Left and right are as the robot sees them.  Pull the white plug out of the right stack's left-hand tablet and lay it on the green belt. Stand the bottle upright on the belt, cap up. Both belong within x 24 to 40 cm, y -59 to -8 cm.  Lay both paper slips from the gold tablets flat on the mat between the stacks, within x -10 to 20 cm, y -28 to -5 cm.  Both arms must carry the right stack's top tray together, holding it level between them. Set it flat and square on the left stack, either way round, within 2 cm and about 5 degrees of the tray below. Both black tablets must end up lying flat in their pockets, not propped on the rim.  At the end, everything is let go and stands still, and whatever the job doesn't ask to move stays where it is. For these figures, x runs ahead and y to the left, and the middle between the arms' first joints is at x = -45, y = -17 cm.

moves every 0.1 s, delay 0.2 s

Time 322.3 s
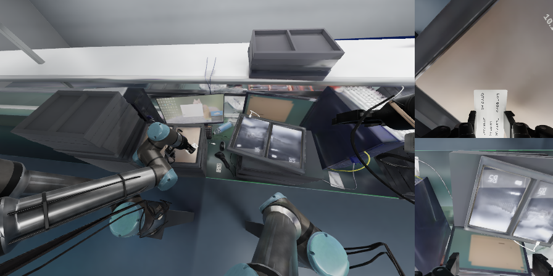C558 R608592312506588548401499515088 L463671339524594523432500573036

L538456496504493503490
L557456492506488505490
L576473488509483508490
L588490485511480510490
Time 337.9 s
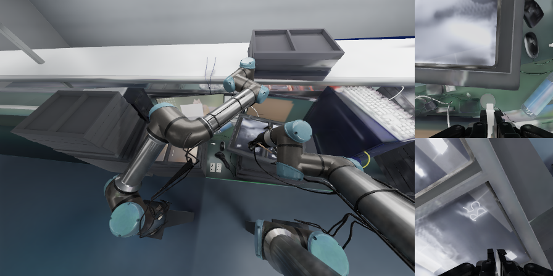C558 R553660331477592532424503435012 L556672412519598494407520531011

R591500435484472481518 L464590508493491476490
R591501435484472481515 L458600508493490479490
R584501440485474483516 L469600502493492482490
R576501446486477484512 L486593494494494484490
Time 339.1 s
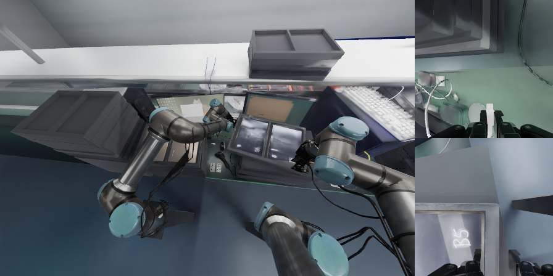C558 R596660301500600500461500408037 L547730415554583489418555514011

L518560489501497504490
L516553491501498504490
L513543493501498503490
L511535495
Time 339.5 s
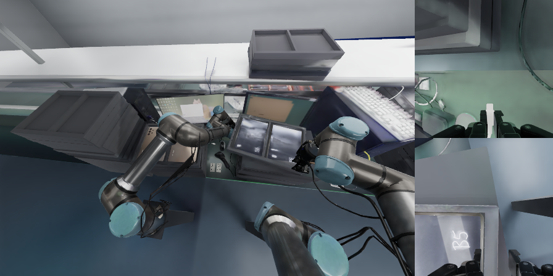C558 R597660300500600500462500408037 L551745412552585491416553512011

L507525497
L505516498
L503510499500500500516
L502505499500500500516
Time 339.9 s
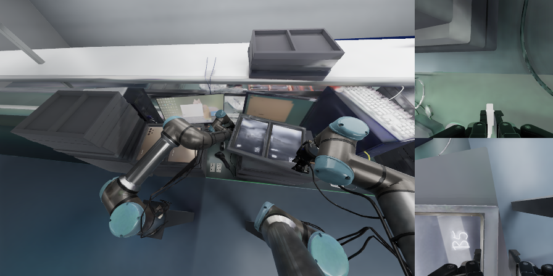C558 R597660300500600500462500408037 L553752411551586492415551512011

L501503499500500500516
L501502499500500500516
L500501499500500500511
hold
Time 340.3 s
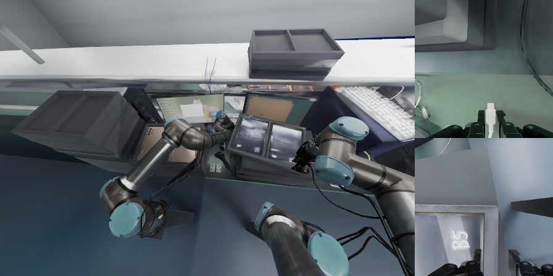C558 R597660300500600500462500408037 L554754411551586492415551512027

hold
hold
hold
hold
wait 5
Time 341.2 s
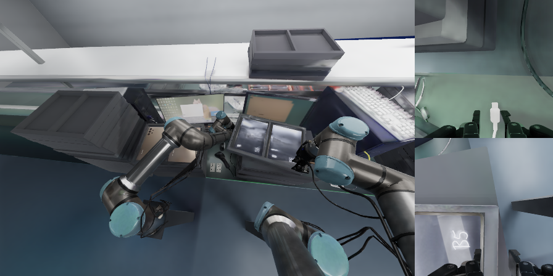C558 R597660300500600500461500408037 L553754411551586492415551512027

L501498501
L501498501
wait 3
L499494501
L497489502
L493474504499499499500
L489463505497497498500
L486453507494495497500
L485446509493492496500
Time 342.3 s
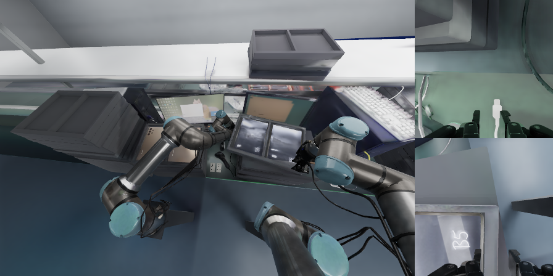C558 R597660300500600500461500408037 L553750412551586492415552512027

L484443510492491496500
L483442510491490496500
L484441509491490498500
L484439509491490499500
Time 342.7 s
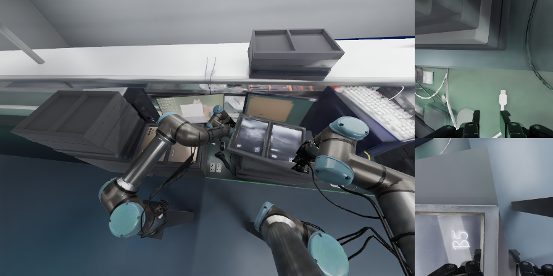C558 R597660300500600500461500408037 L549737414554583490416555503027

L487435508492488502500
L488431507492487504500
L493423506492483507505
L497416506491479510505
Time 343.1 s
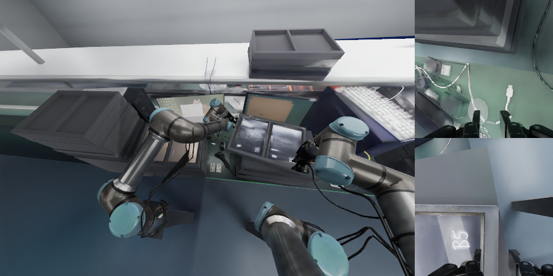C558 R597660300500600500462500408037 L546721417555583490417555492027

L504410506491474514508
L511406506490471517508
L518404505491467520506
L523402504491464521505
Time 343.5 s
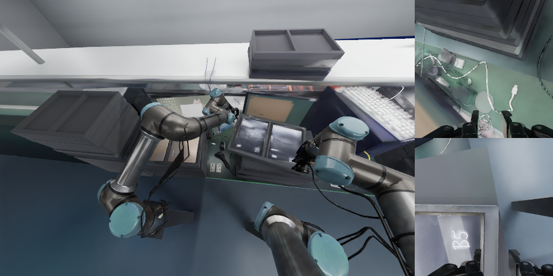C558 R597660300500600500462500408037 L546699419547588493415543470033

L528404494491461523500
L531406485491458525500
L530417465492455526500
L528428448492453527500
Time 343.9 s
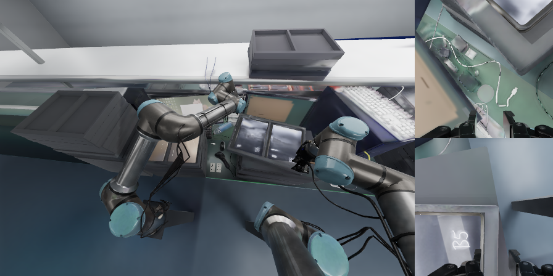C558 R597660300500600500462500408037 L551679419533594498421527445036

L523448436494456524500
L518464431495460522500
L513479440497468517500
L509489452498476513500
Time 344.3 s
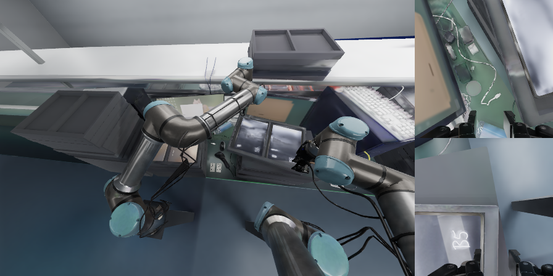C558 R597660300500600500462500408037 L557663407512599500443507418036

L506494468499484509500
L503498481499491505500
L502500489499495503500
L502499495
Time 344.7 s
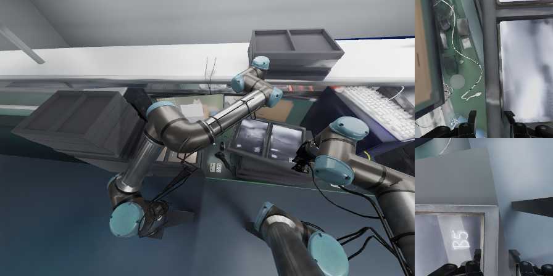C558 R597660300500600500462500408037 L559660396501600500460501409036

L501499498
hold
hold
hold
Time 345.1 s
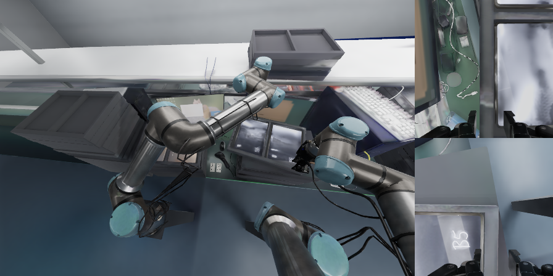C558 R597660300500600500462500408037 L559660394500600499461500408036

hold
hold
L500502500
hold
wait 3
